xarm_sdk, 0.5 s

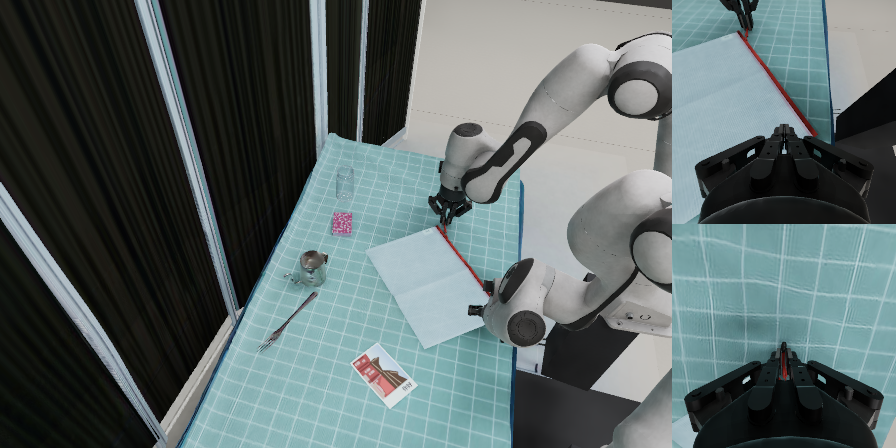R 481 -342 21, 0 0 -100, -97 -23 0, 7. L 304 -67 25, 16 -61 -78, -97 -25 0, 1. Camera 399 715 1087, 26 -63 -74, -92 -39 1
right.set_servo_cartesian([481.4, -341.8, 20.8, 179.9, -0.2, -76.9])
right.set_gripper_position(73)
left.set_servo_cartesian([303.5, -67.3, 24.9, -179.9, -39.0, -75.5])
left.set_gripper_position(11)

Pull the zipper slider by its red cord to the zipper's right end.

right.set_servo_cartesian([509.6, -366.4, 21.0, 180.1, -0.1, -76.8])
right.set_gripper_position(0)
left.set_servo_cartesian([302.2, -62.2, 18.1, -180.0, -38.1, -75.5])
left.set_gripper_position(0)
